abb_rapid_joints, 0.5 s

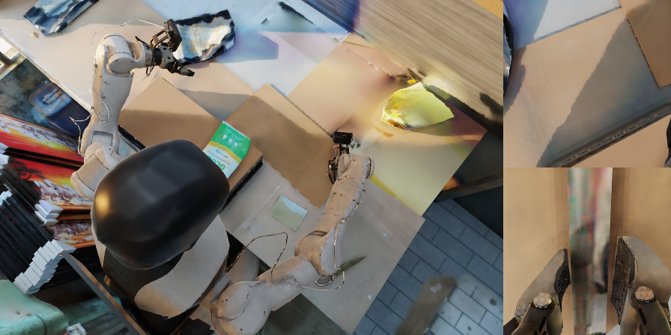R joints -17 -71 29 -41 -34 -19 65, 619 -193 26, 27 20 -94, 61 -79 1, 31. L joints 77 -49 -123 -106 23 -29 -81, 458 449 269, 75 -30 -58, -38 -93 -1, 120. Camera 125 -174 1198, 20 19 -96, 68 -73 0
T_ROB_R: MoveAbsJ [-16.7,-71.1,29.4,-40.5,-34.4,-19.3,65.2], vmax, fine, tool0;
T_ROB_R: g_MoveTo 30.5;
T_ROB_L: MoveAbsJ [76.5,-49.1,-123.2,-105.7,23.1,-29.4,-80.8], vmax, fine, tool0;
T_ROB_L: g_MoveTo 120.2;

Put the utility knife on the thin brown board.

T_ROB_R: MoveAbsJ [-17.0,-72.3,28.8,-38.3,-35.2,-20.1,63.5], vmax, fine, tool0;
T_ROB_R: g_MoveTo 9.4;
